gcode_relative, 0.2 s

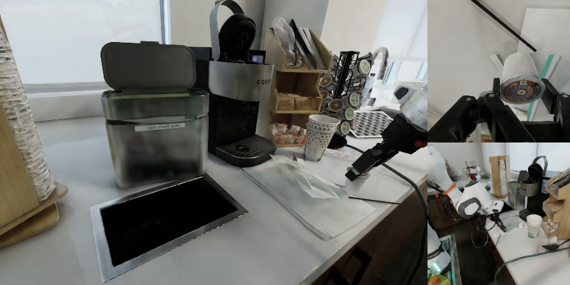R 426 -54 62, 41 -3 -91, 6 100 -1, 50. Camera 276 489 319, 74 -53 -41, -57 -82 5

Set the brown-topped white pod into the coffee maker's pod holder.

G91 G1 X9.0 Y4.9 Z48.7 A0.0 B0.0 C0.0 S10.5
